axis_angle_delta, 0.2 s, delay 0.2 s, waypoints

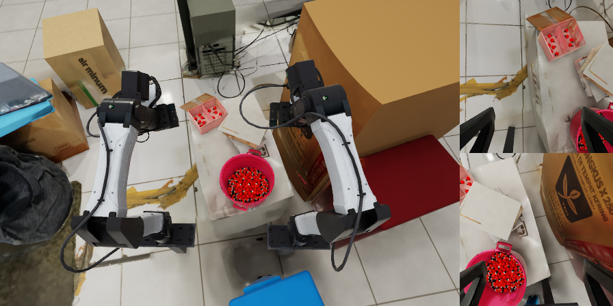R 276 -178 304, 48 -1 -88, -2 -100 0, 98. L 284 211 276, 51 -8 -86, 15 -97 18, 86. Camera -165 -15 914, 47 2 -88, 2 -100 -2

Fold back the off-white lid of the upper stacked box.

left position: 1.3 -5.4 -1.9; rotation: -0.68 -0.17 0.71 16.8; gripper: 7.2
